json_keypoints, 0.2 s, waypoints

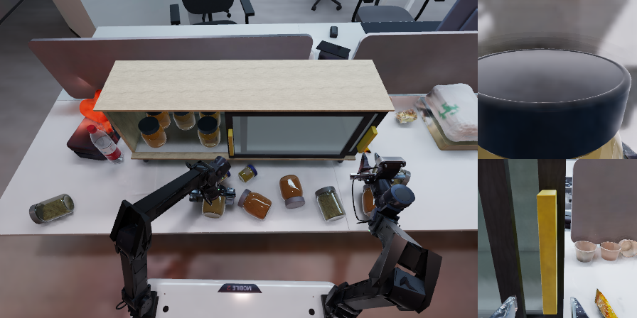R 437 -447 212, 100 1 1, 1 -100 0, 37. L 336 97 47, 4 -1 -100, -8 -100 1, 88. Camera 6 -15 891, 52 2 -85, 2 -100 -1
{"right": {"points": [317.4, -447.6, 210.9, 437.2, -418.3, 211.6, 437.6, -474.8, 211.7]}, "left": {"points": [331.0, 98.4, 166.7, 331.8, 42.9, 47.4, 340.0, 150.6, 46.2]}}

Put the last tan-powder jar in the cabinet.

{"right": {"points": [317.4, -447.5, 210.9, 437.2, -418.4, 211.5, 437.6, -474.7, 211.6]}, "left": {"points": [332.7, 97.9, 159.8, 333.1, 54.0, 40.3, 340.2, 138.2, 39.3]}}
